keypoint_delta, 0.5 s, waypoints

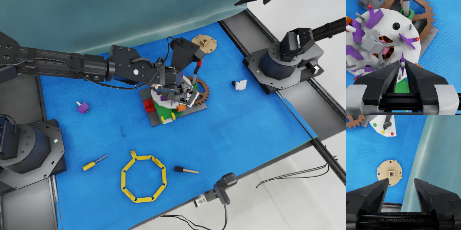R 194 348 588, -57 81 13, -58 -51 64, 39. L 27 514 351, 27 87 41, 83 1 -56, 7. Camera 646, 2 89 46, 100 -2 0

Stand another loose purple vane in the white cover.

R500501501502501496497496502 L499497499497499505508500498
